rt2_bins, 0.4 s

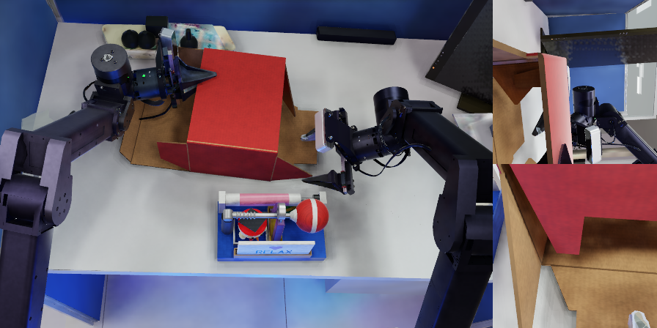R 404 -166 54, 2 82 -57, 100 -3 -2, 87. L 546 29 123, 19 -98 2, -4 1 100, 3. Camera 6 4 868, 43 -5 -90, -1 -100 5

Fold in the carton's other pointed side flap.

0 156 131 127 129 128 112 1 128 128 128 128 128 128 255
